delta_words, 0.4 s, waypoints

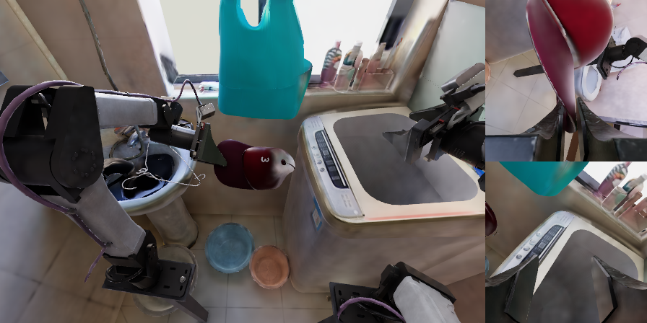R 317 262 340, -40 9 91, 81 -43 40, 60. L -71 410 391, 94 35 -2, 28 -77 -57, 12. Camera 1034, -3 73 69, 100 3 0

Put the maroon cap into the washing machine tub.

R left 129 down 84 away 14 tipaway 4 ccw 32 tipright 4 close 1 L right 0 close 12
